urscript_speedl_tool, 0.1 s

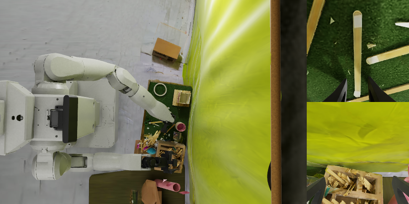R 154 1749 -337, 80 59 -10, -2 -15 -99, 89. L 115 1987 -67, 1 100 1, -96 1 28, 28. Base. Camera 1999, 1 100 2, 100 -1 0

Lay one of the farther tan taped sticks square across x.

speedl(in_tool([0.000, 0.000, 0.000, 0.00, 0.00, 0.00]), a=5) # right
rq_move(3) # right
speedl(in_tool([0.005, 0.001, 0.018, 0.00, 0.01, 0.03]), a=5) # left
rq_move(175) # left
set_base([0.000, 0.000, 0.00])
